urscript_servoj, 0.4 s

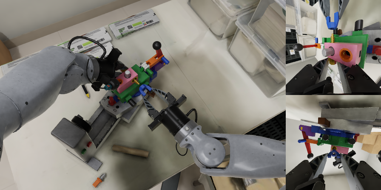R joints -96 -34 42 -115 -155 17 40, 414 -152 149, 97 24 -2, -24 96 -14, 33. L joints -11 -84 48 -65 -15 -28 -5, 525 -120 155, 16 -69 -70, -17 68 -71, 21. Camera 117 23 809, 41 -21 -89, -47 -89 0
servoj([-1.6750, -0.5988, 0.7282, -2.0061, -2.7063, 0.2991, 0.7010]) # right
rq_move(152) # right
servoj([-0.1936, -1.4615, 0.8332, -1.1356, -0.2603, -0.4931, -0.0956]) # left
rq_move(191) # left

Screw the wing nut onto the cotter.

servoj([-1.4346, -0.5114, 0.4505, -2.0076, -2.6470, 0.3579, 0.8203]) # right
rq_move(255) # right
rq_move(255) # left
